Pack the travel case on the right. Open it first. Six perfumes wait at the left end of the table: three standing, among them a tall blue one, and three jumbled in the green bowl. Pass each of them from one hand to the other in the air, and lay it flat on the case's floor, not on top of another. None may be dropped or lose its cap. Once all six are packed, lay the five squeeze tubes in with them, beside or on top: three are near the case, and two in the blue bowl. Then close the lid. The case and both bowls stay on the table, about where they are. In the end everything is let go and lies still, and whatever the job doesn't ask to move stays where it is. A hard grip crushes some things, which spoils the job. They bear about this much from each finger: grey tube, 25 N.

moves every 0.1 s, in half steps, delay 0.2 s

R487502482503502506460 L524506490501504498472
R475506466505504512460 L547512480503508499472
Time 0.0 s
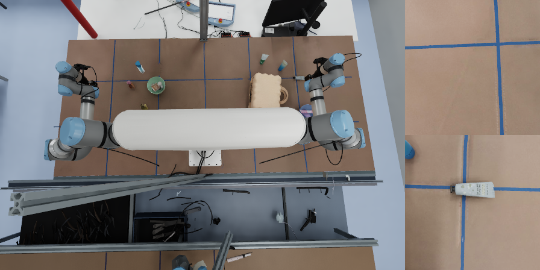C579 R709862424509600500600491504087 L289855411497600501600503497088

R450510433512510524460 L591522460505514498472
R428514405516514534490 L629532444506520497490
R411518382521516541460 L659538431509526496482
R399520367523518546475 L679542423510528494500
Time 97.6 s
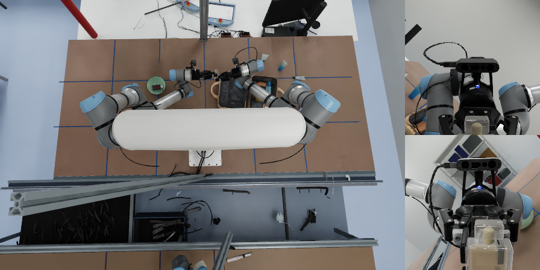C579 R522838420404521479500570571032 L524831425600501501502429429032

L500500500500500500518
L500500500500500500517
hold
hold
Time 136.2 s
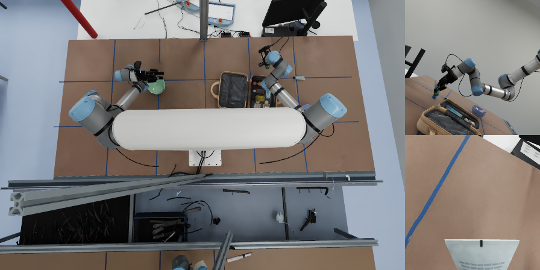C579 R629876473521591535584465541042 L430831424600500501501450413057

R503468427433442455490
R503466427433442455490
R504466425433442455490
R502468424433440455490
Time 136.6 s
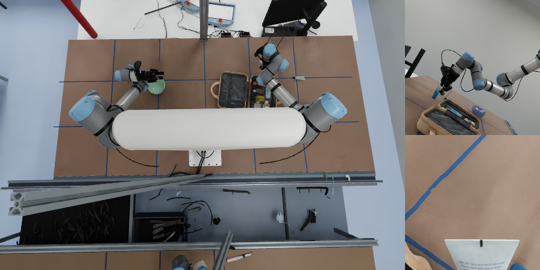C579 R630873464533593516563466570042 L430831424600500501501450413057

R502468424434440454490
R500468428436442455490
R501468430438444455490
R500472441445452462490
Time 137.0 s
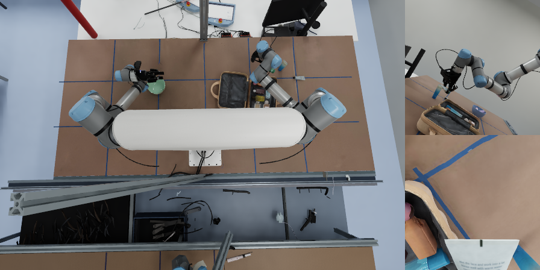C579 R630870455548588500538479590042 L430831424600500501501450413057

R501478451453460468490
R500484466468472479490
R501490478480482487490
R499494488488490493490
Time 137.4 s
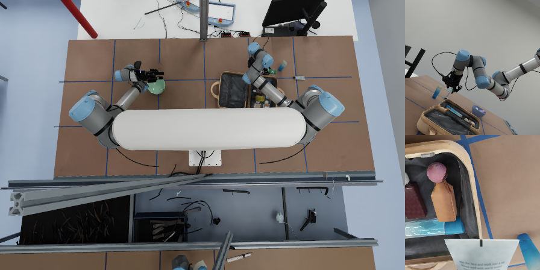C579 R630867449562578493518495598042 L430831424600500501501450413057

R499496493495496497490
R499498497
hold
hold
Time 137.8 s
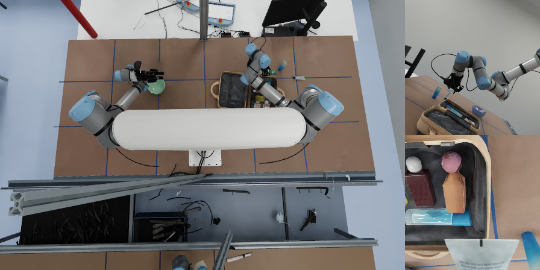C579 R630866447564576492514499599042 L430831424600500501501450413057

hold
R499518486
R500536470500498500490
R503564452
R507588436500496500490
R508602443
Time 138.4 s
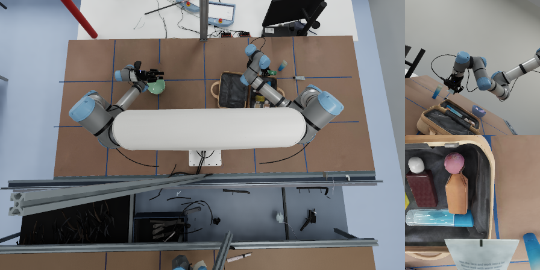C579 R630868446564576492513500599042 L430831424600500501501450413057

R506608455
R504600471
R505592482
R505576491
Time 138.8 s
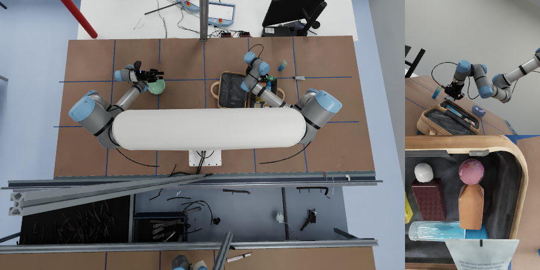C579 R630880439564576493512500599042 L430831424600500501501450413057

R505562496
R504544497
R504528497
R504516497
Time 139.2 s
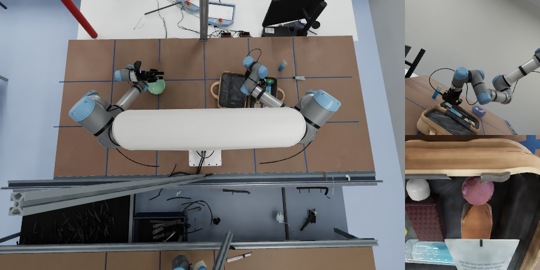C579 R630889438564576493511500599042 L430831424600500501501450413057

R504510497
R504506497
R504504500
R504502500
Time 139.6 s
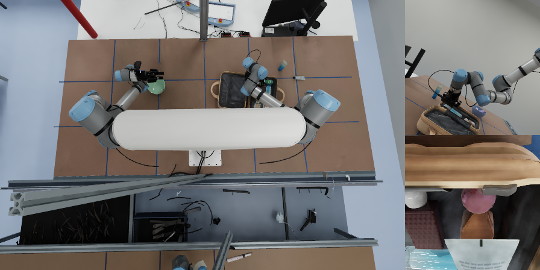C579 R630891438564576493511500599042 L430831424600500501501450413057

hold
hold
hold
hold
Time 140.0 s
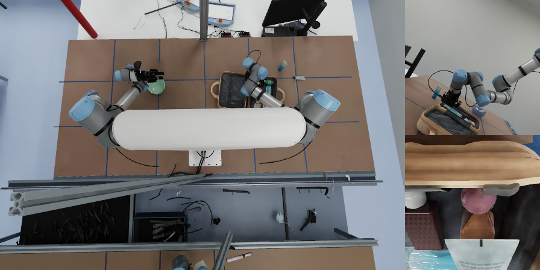C579 R631891437564576493512500599042 L430831424600500501501450413057

hold
R500498500500500500514
R500498500500500500508
R500498500500500500508
R500498500500500500508
R498472499500500500508
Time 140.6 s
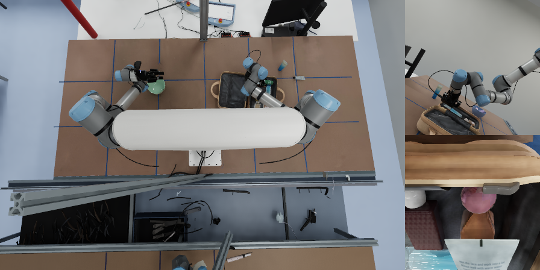C579 R631891437564576493512500599042 L430831424600500501501450413057

R498444499
R501412503508508502500
R503390504516516504500
R507410508534532509500
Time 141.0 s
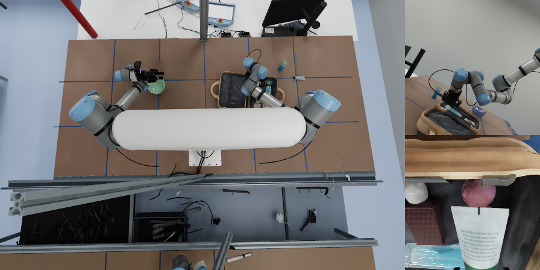C579 R631888437564576493512499599050 L430831424600500501501450413057

R512440511547546514500
R515468515560556516500
R516490517567564520500
R516500517571568520500
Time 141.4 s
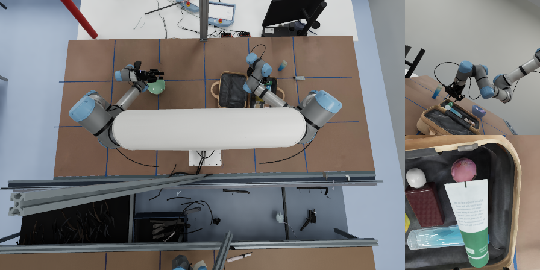C579 R632877438560580495526486595050 L430831424600500501501450413057

R517504518573570521500
R517506518575570522500
R517508518575570522500
R517508518575570522500
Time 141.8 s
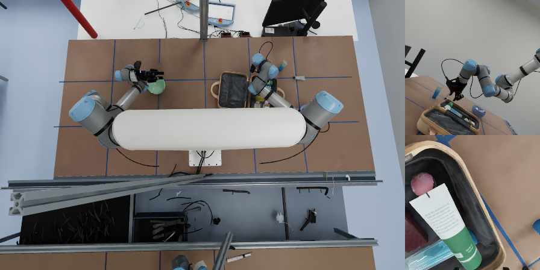C579 R634877440554584504553463576050 L430831424600500501501450413057

R516508520575570522500
R516508520574570523500
R516508517574570523500
R516508517574570523500
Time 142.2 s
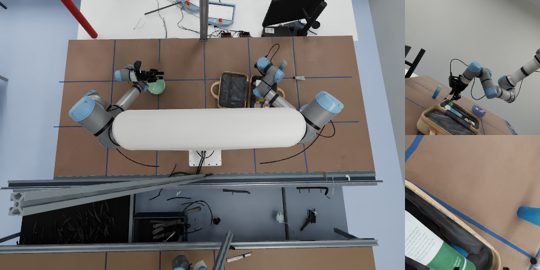C579 R637878443549586516575449543050 L430831424600500501501450413057

R516508517575570522500
R516508517575570522500
R517508518575570522500
R517508518575570522500
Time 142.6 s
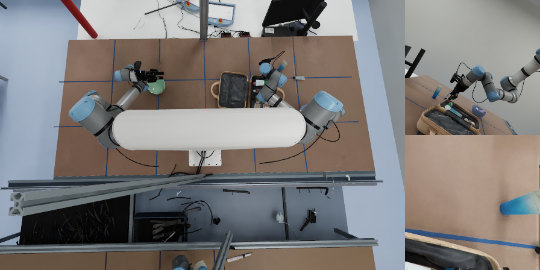C579 R639878445548584526585449508050 L430831424600500501501450413057

R517508518575570522500
R517508518575570522500
R516508517575570522500
R518510517572568522500
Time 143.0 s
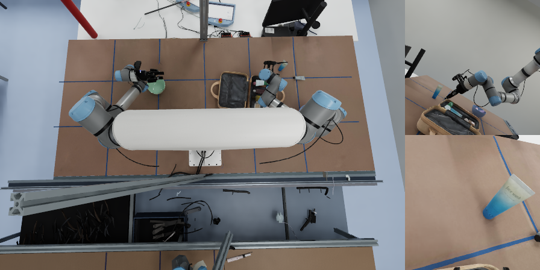C579 R642879447551577538585462463050 L430831424600500501501450413057

R518510517572566522500
R516508513560556519500
R512508511552548514500
R508506506536532510500
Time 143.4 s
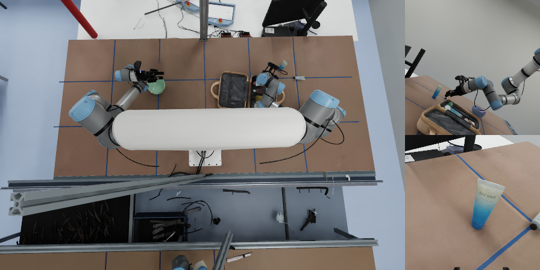C579 R644880449556569545572486432050 L430831424600500501501450413057

R503504504522520505500
R501504503512510504500
R499504502506506501500
hold
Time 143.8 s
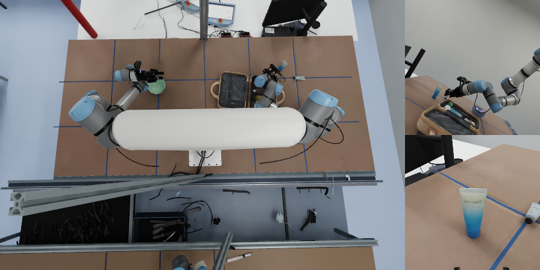C579 R645880450560565547563499422050 L430831424600500501501450413057

R498504499
hold
hold
hold
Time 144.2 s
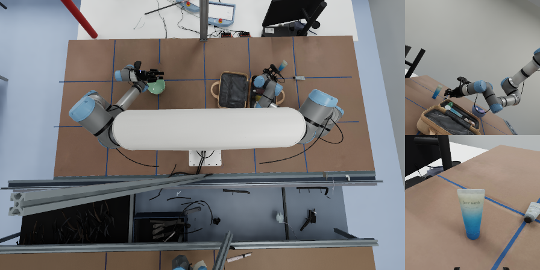C579 R645880450560564547561500421050 L430831424600500501501450413057

hold
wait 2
R512502516500500500511
R525508529500500500511
R549516558500502500511
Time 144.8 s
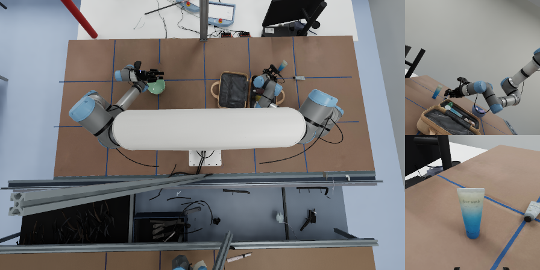C579 R645881450561564547561500421050 L430831424600500501501450413057

R568522581500504500511
R581530595500504500505
R588534599
R579536585
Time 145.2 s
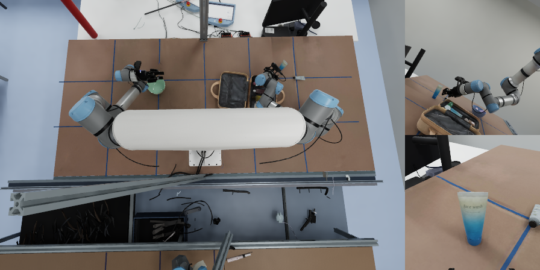C579 R650883456561564546561499421061 L430831424600500501501450413057

R569538571
R548528546
R531518530
R518510517
